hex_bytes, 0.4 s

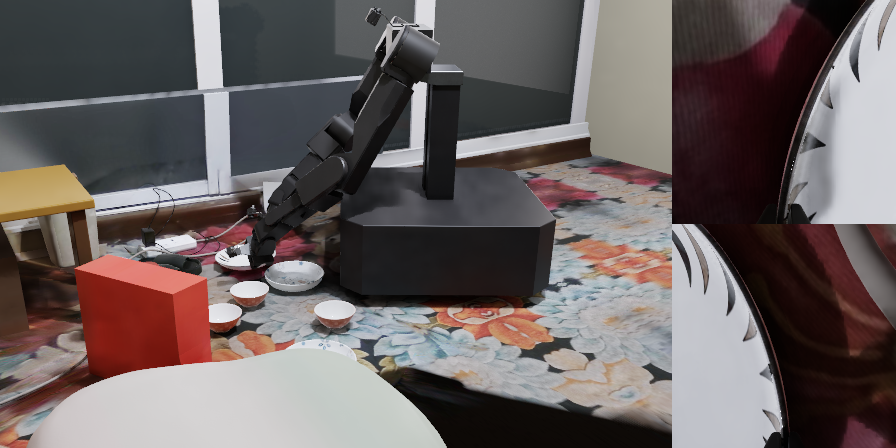R -252 851 2141, -40 78 -48, 35 62 71, 3. L -258 855 1963, -30 82 48, -32 -56 76, 5. Base. Camera 890, 0 34 94, 100 0 0

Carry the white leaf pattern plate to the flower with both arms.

7E37E781A7F87FA7FDFFF8087F080380E8057F8FFF800800800
